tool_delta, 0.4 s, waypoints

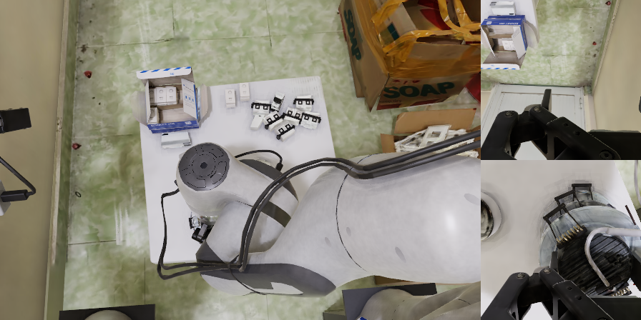R -47 882 163, 0 100 -1, -44 -1 -90, 69. L -357 569 247, -3 88 48, -100 1 -9, 88. Camera 952, 0 95 31, 100 0 0

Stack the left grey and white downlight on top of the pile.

R507498493501500500460
